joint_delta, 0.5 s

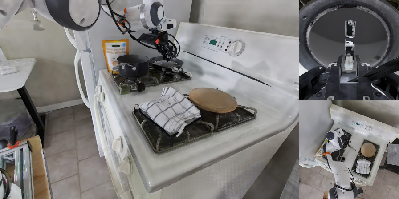R joints 8 49 19 -62 -29 129 34, 816 268 101, 40 -1 -92, 2 100 0, 25. Camera 225 -367 343, 51 68 -52, 81 -58 4

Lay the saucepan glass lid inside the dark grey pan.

R497482505498507480494519
